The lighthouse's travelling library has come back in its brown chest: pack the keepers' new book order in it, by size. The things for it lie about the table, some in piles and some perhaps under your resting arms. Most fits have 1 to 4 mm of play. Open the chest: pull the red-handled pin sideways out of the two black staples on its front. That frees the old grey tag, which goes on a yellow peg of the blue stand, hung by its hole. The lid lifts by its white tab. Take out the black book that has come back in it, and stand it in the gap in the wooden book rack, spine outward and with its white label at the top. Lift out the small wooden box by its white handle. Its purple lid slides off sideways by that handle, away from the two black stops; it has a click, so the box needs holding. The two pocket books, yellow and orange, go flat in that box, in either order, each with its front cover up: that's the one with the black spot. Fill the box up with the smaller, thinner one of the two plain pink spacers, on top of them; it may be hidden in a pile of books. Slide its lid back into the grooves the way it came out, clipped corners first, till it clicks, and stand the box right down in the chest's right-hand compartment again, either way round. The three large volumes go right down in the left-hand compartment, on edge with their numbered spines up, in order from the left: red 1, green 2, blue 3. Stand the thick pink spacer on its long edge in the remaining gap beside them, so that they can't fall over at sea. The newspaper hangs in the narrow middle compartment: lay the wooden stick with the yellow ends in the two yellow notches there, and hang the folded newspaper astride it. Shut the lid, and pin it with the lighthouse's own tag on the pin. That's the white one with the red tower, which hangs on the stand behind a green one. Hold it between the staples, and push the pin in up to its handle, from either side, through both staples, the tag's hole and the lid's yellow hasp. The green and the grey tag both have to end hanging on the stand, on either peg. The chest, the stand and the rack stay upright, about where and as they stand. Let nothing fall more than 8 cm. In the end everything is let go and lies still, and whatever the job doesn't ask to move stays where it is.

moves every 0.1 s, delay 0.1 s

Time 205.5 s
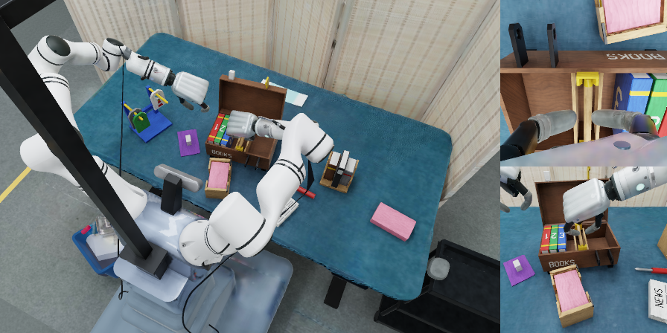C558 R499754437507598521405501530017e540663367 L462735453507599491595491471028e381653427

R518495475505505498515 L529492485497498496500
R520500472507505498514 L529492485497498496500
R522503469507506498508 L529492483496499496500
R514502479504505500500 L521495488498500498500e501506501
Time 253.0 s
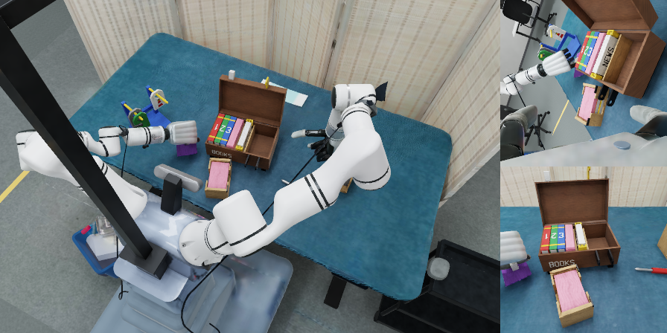C558 R543724413421546540556581518094e556640339 L443777451493595529599503514017e355700394

R493510497495509508500 L487494466493511503490
R497507498496506505500 L491496478496507502490
R496508498497507505500 L496494477497508502490
R494510498496509507500 L499490470496511503490
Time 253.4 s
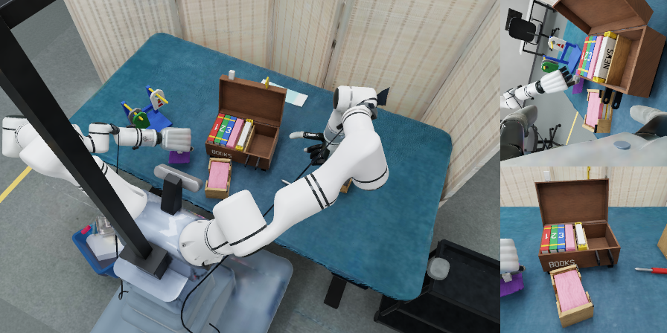C558 R541727413422542547551586508094e557643341 L439775440493597523600507501017e350691398

R493511497495509508500 L500489468497512503490
R495510498495509508500 L510491472501507501490
R494510497496509507500 L519493473504503500490
R494510497495509507500 L524492472504502498490
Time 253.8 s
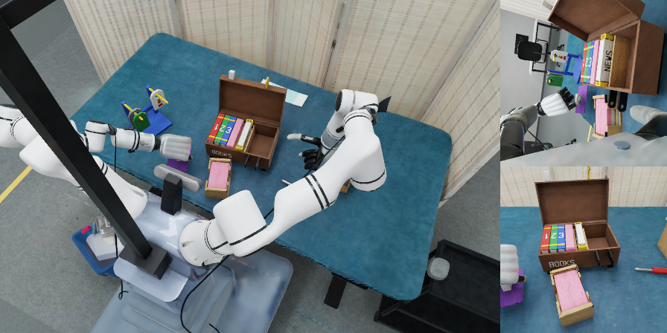C558 R539731412424536555541591496094e557646342 L444771429494597525599509489017e349687399

R495507497497505505500 L515495481503501499490
R495507497497506505500 L516497482503499499490
R494509496496508507500 L521496478505498498490
R492510495495508508500 L528494472505499496490
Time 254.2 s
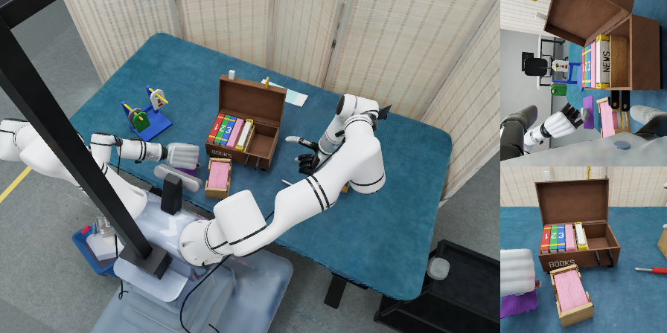C558 R536734411427532560532594488094e558650342 L452768420497595532599507489017e350695393

R495507497497506505500 L518497481503499498490e507520484
R492509495496508507500 L506499492e503506497
R488514493494512511500
R485517490492514513500
